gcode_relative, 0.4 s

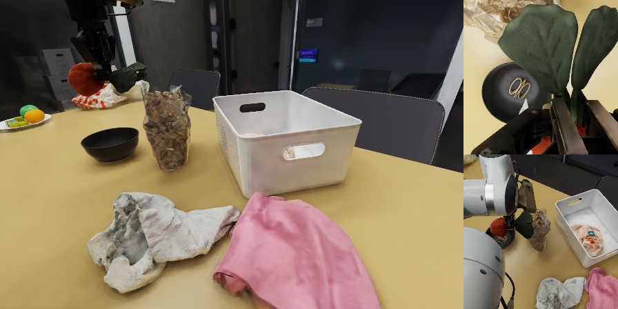R 456 280 270, 0 2 -100, -84 -55 -1, 19. Camera 174 -333 341, 70 55 -46, 61 -79 -4

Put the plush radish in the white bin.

G91 G1 X84.4 Y-65.4 Z26.3 A0.0 B-5.2 C-1.1 S0.3
